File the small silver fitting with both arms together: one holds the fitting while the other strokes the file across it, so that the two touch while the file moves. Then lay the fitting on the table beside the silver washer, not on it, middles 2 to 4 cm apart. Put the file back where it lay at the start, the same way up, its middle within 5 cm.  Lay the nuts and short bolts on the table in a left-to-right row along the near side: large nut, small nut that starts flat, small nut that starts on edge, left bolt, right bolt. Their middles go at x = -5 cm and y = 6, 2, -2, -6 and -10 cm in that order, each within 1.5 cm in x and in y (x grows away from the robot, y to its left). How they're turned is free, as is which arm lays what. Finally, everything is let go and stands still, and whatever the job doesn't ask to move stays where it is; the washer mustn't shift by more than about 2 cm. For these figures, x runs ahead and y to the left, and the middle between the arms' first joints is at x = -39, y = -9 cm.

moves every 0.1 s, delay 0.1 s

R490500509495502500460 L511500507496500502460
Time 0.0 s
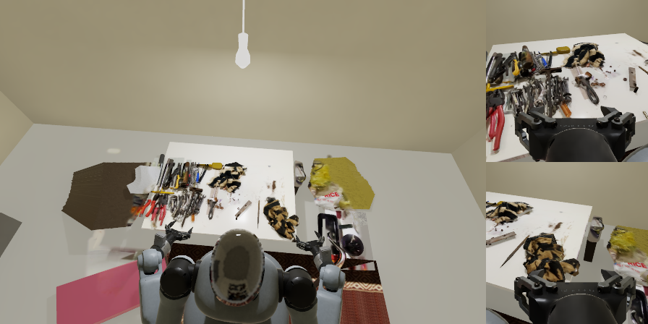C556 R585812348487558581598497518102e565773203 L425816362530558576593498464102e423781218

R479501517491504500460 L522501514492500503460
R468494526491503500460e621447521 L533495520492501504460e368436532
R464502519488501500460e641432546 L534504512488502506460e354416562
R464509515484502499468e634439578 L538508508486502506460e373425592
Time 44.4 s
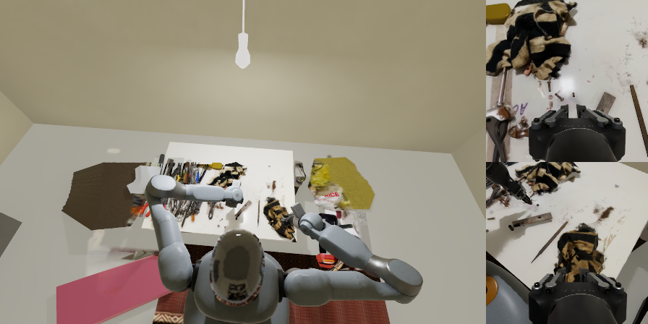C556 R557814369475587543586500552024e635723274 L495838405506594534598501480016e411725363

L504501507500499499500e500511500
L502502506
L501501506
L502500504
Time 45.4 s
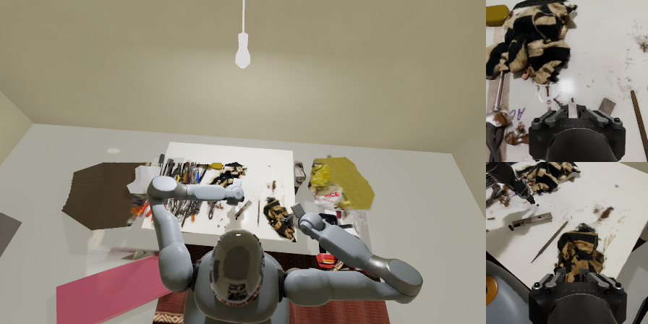C556 R557814369475587543586500552024e635723274 L496839407506594534598500481016e412728364

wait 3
L502510505500493500500
L503519509500488500500
L503517506500492501500
L500511504e503516500
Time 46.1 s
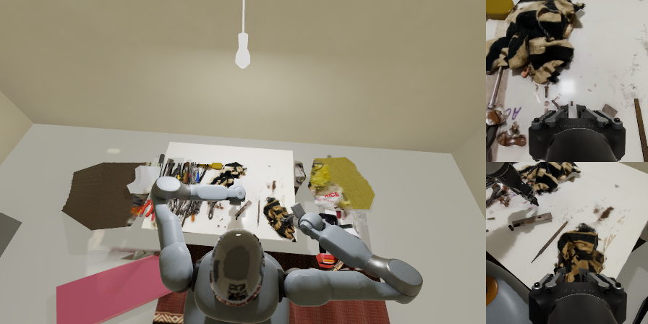C556 R557814369475587543586500552024e635723274 L497843409503594534600500490016e415731365

L500508504e499515498
L500506500499500500484
L499502500500500500484
L500500501500500500491
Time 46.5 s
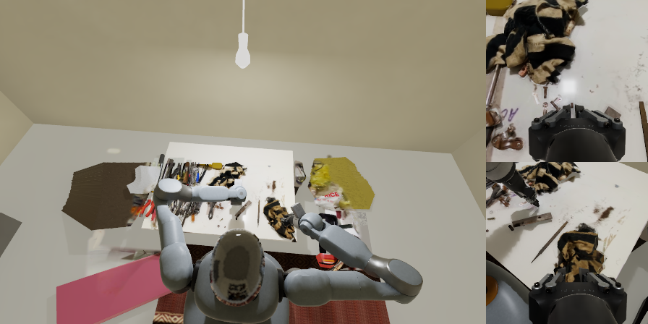C556 R557814369475587543586500552024e635723274 L497846410502594534600501491007e416735365

L500500500
hold
hold
L500485496
L500470492
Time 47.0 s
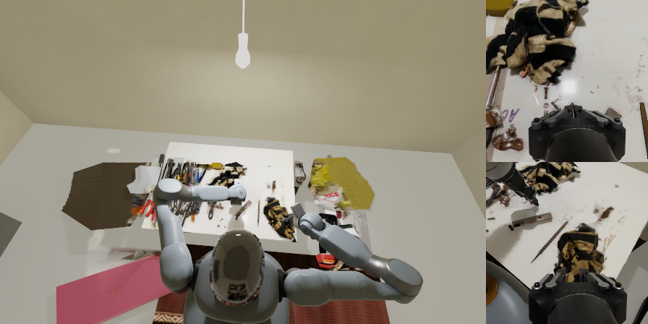C556 R557814369475587543586500552024e635723274 L496845410502594534600501492004e415735365

L501475496
L502490498e495502498
L499501498e497507498
L500501498
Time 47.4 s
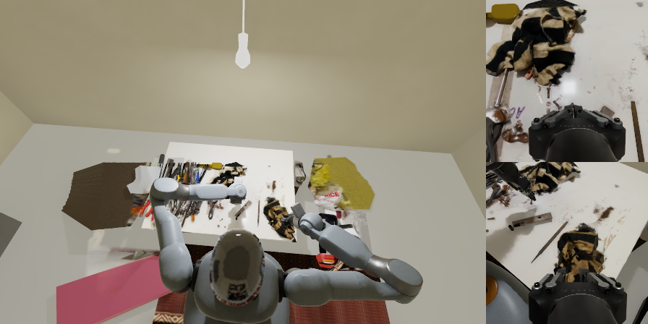C556 R557814369475587543586500552024e635723274 L497838409502594534600501491004e413732364

hold
hold
L497496487
L494492474
L494493466
